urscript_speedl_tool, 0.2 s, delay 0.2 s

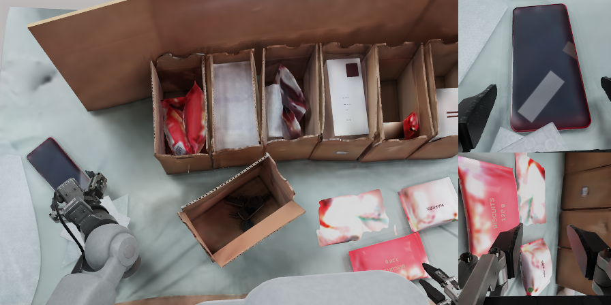R 389 1118 37, -44 61 66, -9 -76 65, 45. L -363 1245 242, -48 70 53, 74 0 67, 92. Camera 1275, 0 97 25, 100 0 0

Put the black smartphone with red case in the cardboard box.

speedl(in_tool([0.000, 0.000, 0.000, 0.00, 0.00, 0.00]), a=5) # right
rq_move(137) # right
speedl(in_tool([-0.020, 0.003, 0.019, 0.00, 0.00, 0.00]), a=5) # left
rq_move(22) # left
